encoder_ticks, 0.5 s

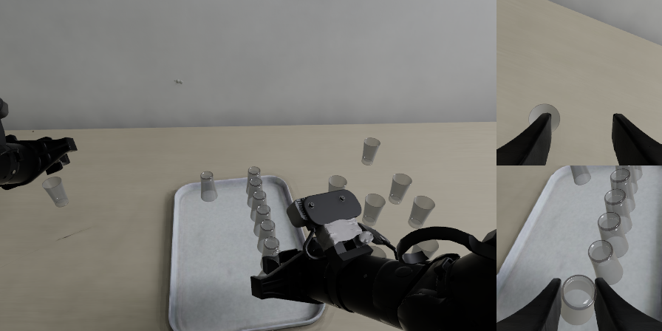R joints 41 101 -24 0 -33 25, 276 -57 79, 61 52 -60, 42 -85 -32, 25. L joints 3 102 -47 12 -12 -30, 450 321 118, 79 1 -62, 22 -94 26, 45. Camera 6 -21 462, 78 1 -63, 0 -100 -2
2513,3200,1773,2053,1668,2330,25,2077,3210,1509,2184,1910,1707,45

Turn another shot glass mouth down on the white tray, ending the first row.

2554,3230,1744,2200,1693,2069,21,2099,3254,1474,2124,1937,1901,45
